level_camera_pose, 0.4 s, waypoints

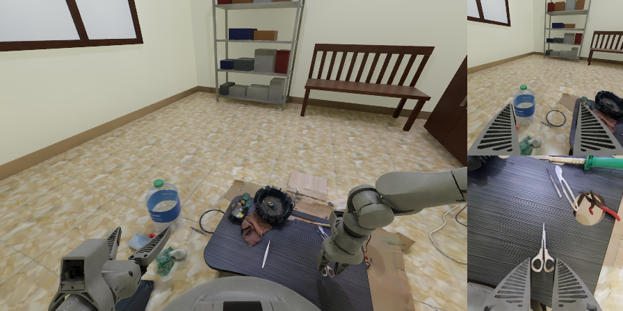R 328 675 327, 1 100 5, 99 -1 -14, 44. L -230 433 302, 0 34 94, 100 -3 1, 119. Base. Camera 727, 0 55 84, 100 -1 0
R582669332501600505599499486044 L443608325500534594600497501119 B500500500

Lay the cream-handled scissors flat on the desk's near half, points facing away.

R575671329502600504594499465040
